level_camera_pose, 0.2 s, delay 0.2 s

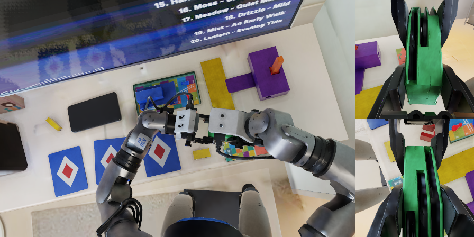R 38 739 105, -42 91 6, 15 1 99, 34. L 14 763 109, 98 17 -14, -14 -2 -99, 35. Camera 850, -11 98 18, 99 12 0
R509685276458591506515501599034 L504691277598517486486498401035

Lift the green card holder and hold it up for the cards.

R510685276458591505515501599054 L504691277598517486486499401000
